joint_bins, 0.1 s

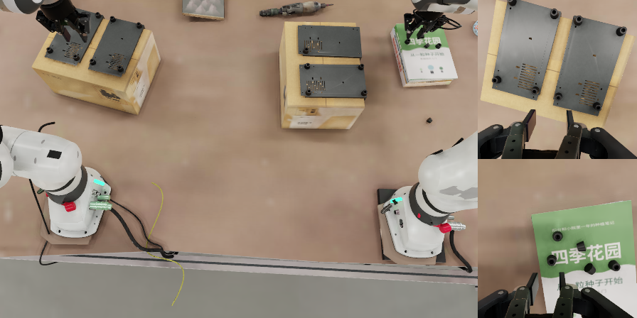R joints -1 21 -1 -118 1 138 -2, 588 -550 111, -1 0 -100, 0 -100 0, 32. L joints -9 -30 5 -148 3 118 -6, 378 509 294, 0 0 -100, 2 -100 0, 44. Camera -278 22 1205, 33 1 -94, 5 -100 1

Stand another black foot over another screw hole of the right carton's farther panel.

128 129 128 128 128 129 128 95 128 128 128 128 128 128 128 127
